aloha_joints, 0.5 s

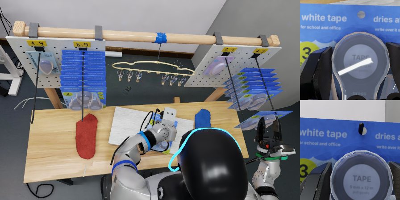R joints 24 -47 -14 0 73 -52 35, 214 -341 334, 86 6 51, 5 -100 5, 47. L joints -53 6 -56 27 -80 32 55, 290 -51 39, 51 -13 -85, -25 -97 0, 46. Camera -5 194 939, 41 -19 -89, -4 -98 19
[-0.930, 0.107, -0.982, 0.465, -1.396, 0.567, 0.966, 0.58, 0.424, -0.822, -0.247, 0.008, 1.279, -0.904, 0.606, 0.59]

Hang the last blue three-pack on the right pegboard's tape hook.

[-0.931, 0.122, -0.978, 0.425, -1.405, 0.594, 0.980, 0.80, 0.280, -0.836, -0.195, 0.078, 1.217, -0.869, 0.542, 0.35]
